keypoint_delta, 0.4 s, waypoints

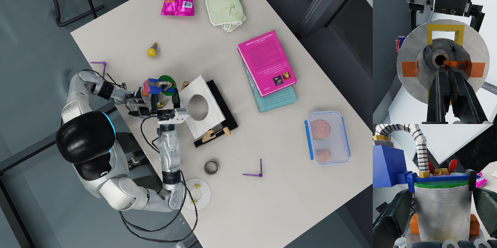R -69 970 348, -6 -27 96, 76 62 21, 71. L -105 1025 359, 59 -79 -16, 81 58 9, 2. Camera 1229, 0 97 24, 100 0 0

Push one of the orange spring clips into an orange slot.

R500499500510509502491492497 L510507501496497500503503501
